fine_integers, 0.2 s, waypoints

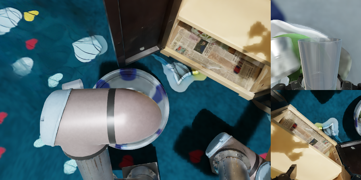R 376 -274 622, 47 3 -88, -2 100 3, 87. L 332 291 47, -14 -7 -99, -31 95 -2, 62. Camera 209 219 1101, 24 -4 -97, -14 -99 0
37627,-27391,62203,-195,26513,411,8745,33231,29063,4697,4726,-29494,659,6159

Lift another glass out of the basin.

37627,-27392,62204,-194,26513,411,8760,33158,29320,7702,4728,-29529,671,2175
